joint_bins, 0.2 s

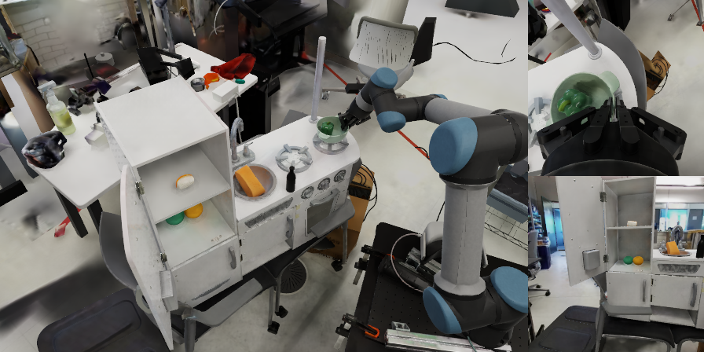R joints -234 -61 89 -137 -79 0, 572 -485 334, 34 -16 -93, -76 -62 -17, 7. Camera 371 689 1312, 28 -62 -74, -91 -42 0

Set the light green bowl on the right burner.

128 128 128 128 128 128 77
